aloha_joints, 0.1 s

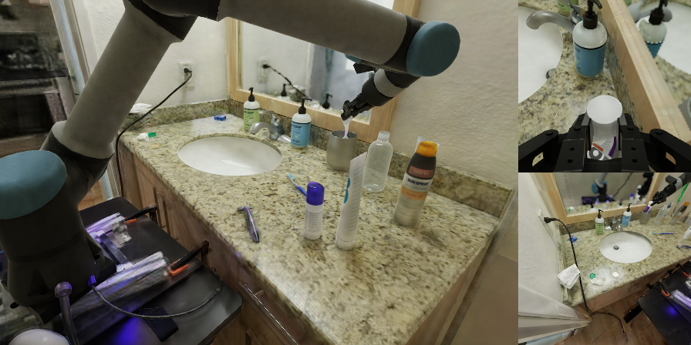R joints -232 -52 67 -92 -43 -116, 674 -360 174, 48 57 -67, 82 -57 11, 20. Camera -158 -519 379, 78 43 -45, 49 -87 1
[-4.056, -0.916, 1.175, -1.599, -0.754, -2.025, 0.24]

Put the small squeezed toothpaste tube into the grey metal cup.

[-4.056, -0.901, 1.201, -1.632, -0.754, -2.025, 0.00]
